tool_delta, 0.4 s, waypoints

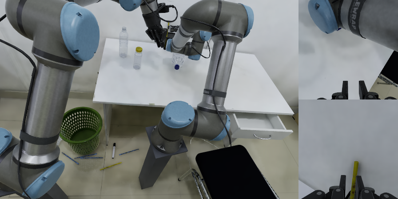R 237 593 1176, -53 34 78, 84 6 54, 17. L 138 517 824, 47 88 -12, 64 -43 -63, 19. Camera 1478, 11 76 64, 99 -15 0

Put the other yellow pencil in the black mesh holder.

R492500467500500500501 L500500500500500500499
